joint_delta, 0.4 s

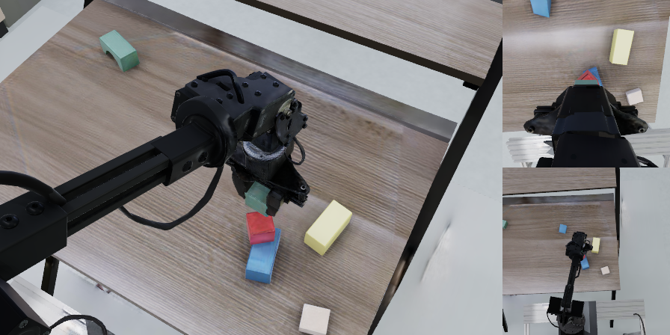R joints -12 -5 26 1 68 -8, 262 -44 121, 2 0 -100, -8 -100 -1, 30. Camera 25 -164 592, 47 26 -85, 49 -87 0

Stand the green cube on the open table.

R634533480498484611494
